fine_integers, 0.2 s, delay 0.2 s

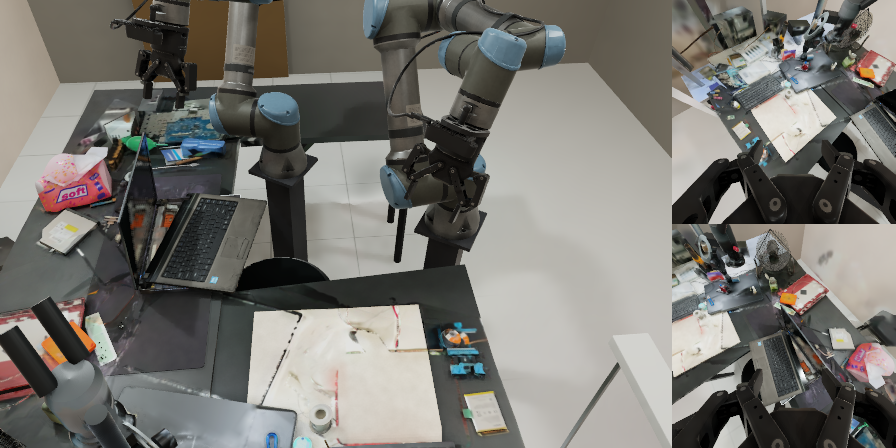R 370 -335 416, 45 0 -89, 2 -100 1, 87. L 399 313 394, 46 -15 -88, -11 -99 10, 88. Camera 1110 499 1056, -63 -34 -70, -47 88 0
36993,-33484,41608,30521,298,7280,8735,39893,31346,39418,29216,-1309,7247,8760

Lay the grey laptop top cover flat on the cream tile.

36993,-33484,41608,30521,298,7280,8735,43676,18197,30357,24196,-4021,5583,8760
